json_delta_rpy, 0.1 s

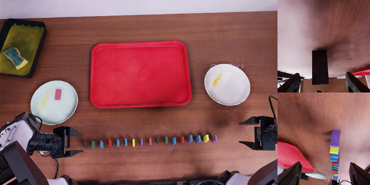R 176 -329 115, 21 52 -83, -98 9 -19, 54. L 173 236 45, 7 -66 -75, 100 4 5, 53. Camera 27 28 902, 36 -1 -93, -4 -100 0

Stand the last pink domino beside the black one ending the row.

{"left": {"position": {"x": 4.3, "y": 5.0, "z": 5.7}, "rotation": {"roll": 2.4, "pitch": -2.3, "yaw": -1.7}, "grip": 0.57}}
